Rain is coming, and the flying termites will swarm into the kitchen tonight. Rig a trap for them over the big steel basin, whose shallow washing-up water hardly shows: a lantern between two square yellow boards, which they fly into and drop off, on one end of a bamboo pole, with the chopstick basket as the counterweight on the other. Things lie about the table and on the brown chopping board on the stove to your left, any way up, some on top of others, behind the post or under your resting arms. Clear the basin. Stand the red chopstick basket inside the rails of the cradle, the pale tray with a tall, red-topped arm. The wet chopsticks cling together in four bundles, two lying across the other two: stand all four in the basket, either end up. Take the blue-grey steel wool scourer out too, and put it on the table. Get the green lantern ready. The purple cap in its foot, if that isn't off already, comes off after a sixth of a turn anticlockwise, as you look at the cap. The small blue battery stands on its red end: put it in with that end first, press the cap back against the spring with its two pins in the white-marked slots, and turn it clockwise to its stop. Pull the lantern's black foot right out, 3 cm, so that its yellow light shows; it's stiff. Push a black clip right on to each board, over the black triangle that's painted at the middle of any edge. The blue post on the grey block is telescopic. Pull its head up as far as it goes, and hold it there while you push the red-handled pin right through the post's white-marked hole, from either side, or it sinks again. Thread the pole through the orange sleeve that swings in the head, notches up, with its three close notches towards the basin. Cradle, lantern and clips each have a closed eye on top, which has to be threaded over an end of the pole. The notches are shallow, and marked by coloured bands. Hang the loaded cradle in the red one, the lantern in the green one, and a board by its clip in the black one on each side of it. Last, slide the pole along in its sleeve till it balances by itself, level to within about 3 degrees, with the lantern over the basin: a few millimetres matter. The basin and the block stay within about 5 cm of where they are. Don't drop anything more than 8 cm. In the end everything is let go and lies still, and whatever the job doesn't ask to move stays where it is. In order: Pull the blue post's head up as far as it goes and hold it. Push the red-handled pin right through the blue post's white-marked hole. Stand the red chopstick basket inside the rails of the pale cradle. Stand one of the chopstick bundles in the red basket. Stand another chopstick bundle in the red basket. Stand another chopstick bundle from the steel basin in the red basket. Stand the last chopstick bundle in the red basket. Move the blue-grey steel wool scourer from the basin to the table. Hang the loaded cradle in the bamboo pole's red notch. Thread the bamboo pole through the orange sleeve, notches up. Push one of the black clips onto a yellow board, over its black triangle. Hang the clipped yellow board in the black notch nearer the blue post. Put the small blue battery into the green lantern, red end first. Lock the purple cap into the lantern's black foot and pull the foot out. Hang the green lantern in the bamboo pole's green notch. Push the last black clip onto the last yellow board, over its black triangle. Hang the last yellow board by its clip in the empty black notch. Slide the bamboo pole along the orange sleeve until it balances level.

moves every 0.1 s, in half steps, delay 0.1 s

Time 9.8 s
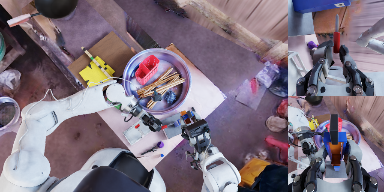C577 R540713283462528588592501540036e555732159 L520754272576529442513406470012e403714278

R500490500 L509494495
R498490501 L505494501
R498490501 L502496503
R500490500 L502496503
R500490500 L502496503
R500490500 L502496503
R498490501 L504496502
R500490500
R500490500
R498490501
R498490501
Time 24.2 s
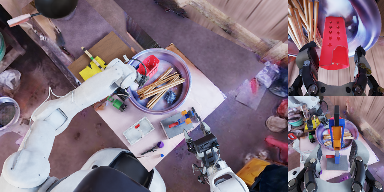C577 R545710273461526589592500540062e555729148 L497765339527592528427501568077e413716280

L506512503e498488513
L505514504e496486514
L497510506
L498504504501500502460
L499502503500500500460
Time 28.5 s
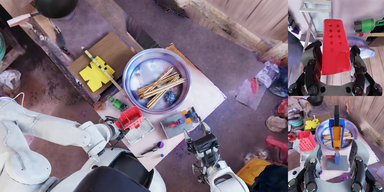C577 R545710273461526589592500540062e555729148 L477758276532591526435501576057e379703276

L517510486
L515502489
L514500488
L515498487
L516498488e516522488
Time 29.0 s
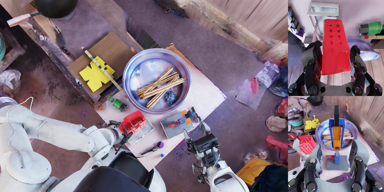C577 R545710273461526589592500540062e555729148 L480760273532591525435501576057e383708274

L516498488e514526485
L515498487
L511496491
L509496495
L507496500e505508493
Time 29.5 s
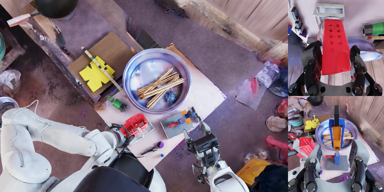C577 R545710273461526589592500540062e555729148 L482760270531592525435501576057e385712272

L505496501e503508494
L505496501
L506496503
L505496501
hold
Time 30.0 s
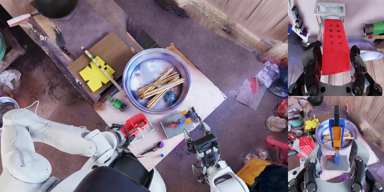C577 R545710273461526589592500540062e555729148 L482760270532591525435501576057e386713271

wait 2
L509502492500498500490
L519504485
L516520484501498502490
L509532492e506532462
L501532495e495532452
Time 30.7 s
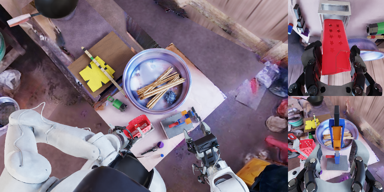C577 R545710273461526589592500540062e555729148 L485762268532591527434500575057e389715271

L498528492
L498524497
L499520498499500503490
L499518498e500520463
L499516498e498522457
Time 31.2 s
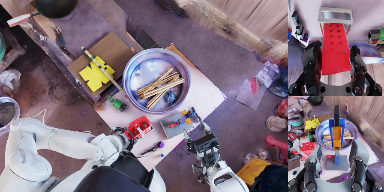C577 R545710273461526589592500540062e555729148 L486767268531591527434500575057e389719264

L498518497
L500516500499500503490
L500512500
L499506498e502512476
Le500512477
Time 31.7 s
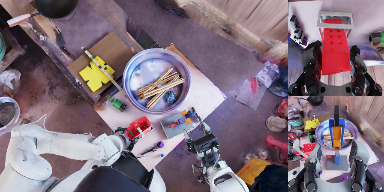C577 R545710273461526589592500540062e555729148 L486770268530591527435499576057e389722258

L498502497
hold
hold
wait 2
L500502500501500502540
L500502500501500502540
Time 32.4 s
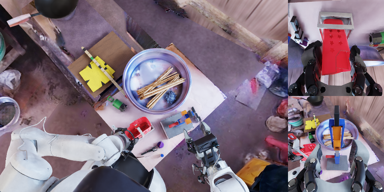C577 R545710273461526589592500540062e555729148 L485771268529592527434499575062e389723256

L502500499500500500534
L500500500500500500514
hold
hold
hold
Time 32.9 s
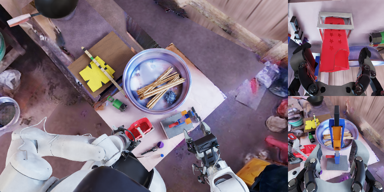C577 R545710273461526589592500540062e555729148 L486771268529592527434499575095e389723258

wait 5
L501468497489510497500
L501436497476520495500
L503418517481524495460
L501424525485526495460
L499454538499532498460
L494480554512534500478e484450560
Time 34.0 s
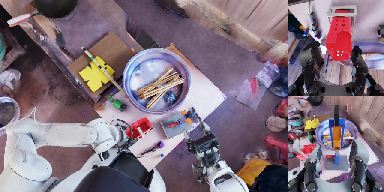C577 R545710273461526589592500540062e555729148 L485757267534594504452513587058e387718264

L492496551515534503490e481444559
L490500554518534503500
L493500548515534503500
L490500547515534503500
L491498549515534503500e489452536
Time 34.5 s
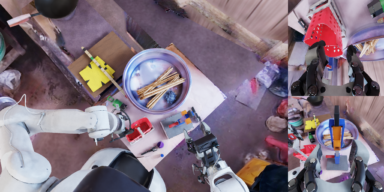C577 R545710273461526589592500540062e555729148 L484756279534594505486500599043e384707275

L493500548516534504500e491450537
L495500547516536504500
L499500542514536504500
L502500540514534504500
L506500538514534504500
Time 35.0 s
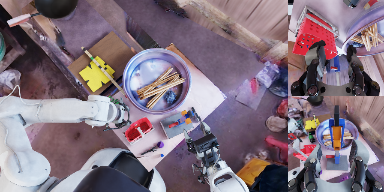C577 R545710273461526589592500540062e555729148 L483756290534594506518487597043e383699282

L511500535514534504500e513480523
L515500535514534504500e516480523
L514500533516536504500
L518500531515536503500
L524500526513536502500
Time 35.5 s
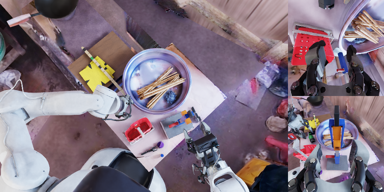C577 R545710273461526589592500540062e555729148 L487756298533594508549476584043e387696286

L526500525512534505500
L527500524512534505500
L531498522514536504500
L531500522514536504500e532482523
L533500518514536504500e534476527
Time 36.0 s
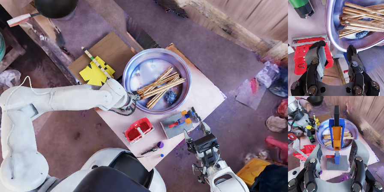C577 R545710273461526589592500540062e555729148 L494756304533594509573469561043e394695290

L533500521515536505500
L536500519512536505500
L533500521512536505500
L529500527515536505500
L528502525516536507500
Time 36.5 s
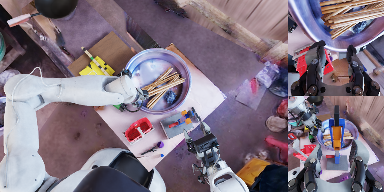C577 R545710273461526589592500540062e555729148 L502756309533594509589466530043e403684297

L529504523516536507500
L529504523515536505500
L527504524513534506500
L526506525513534506500e548446512
L527508526514536504500e552440510
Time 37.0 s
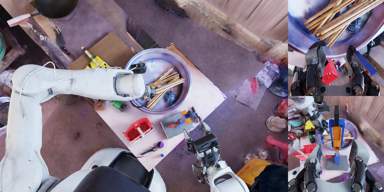C577 R545710273461526589592500540062e555729148 L510758314532594510595468495043e414673301

L522508531516536507500
L520508530516534507500
L525508527515534505500
L520512528513536506500
L520512528513536506500
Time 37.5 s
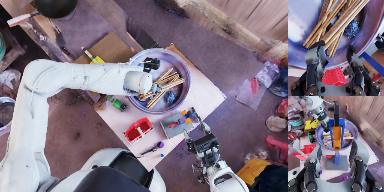C577 R545710273461526589592500540062e555729148 L516760320531594512589475461043e426664302

L520512530513534506500
L520512530515534505500
L520514530515534505500
L517516529514536508500
L517516529514536508500
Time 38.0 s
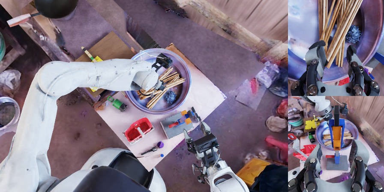C577 R545710273461526589592500540062e555729148 L521763327531594514574485435043e435662301

L516514528513532506500
L513514523510526506500
L508514518507520505500
L503508510504510502500
L502508508503510501500
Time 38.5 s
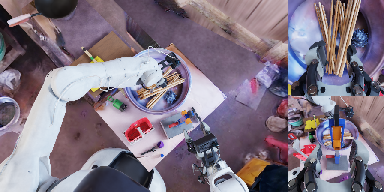C577 R545710273461526589592500540062e555729148 L524765333530594515556495417043e443664298

L504508507504514502500
L505510509505514504500
L508510509505514504500e510516497
L506510510505514501500e507518496
L506506503502506499500
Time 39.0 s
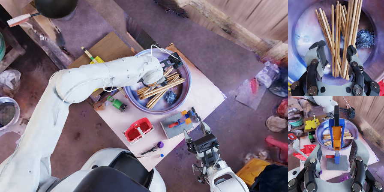C577 R545710273461526589592500540062e555729148 L525767336531594516545500411043e445665298

L503504498
L499504498
L499504498
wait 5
L506520503500500500494
L510536506500500500494
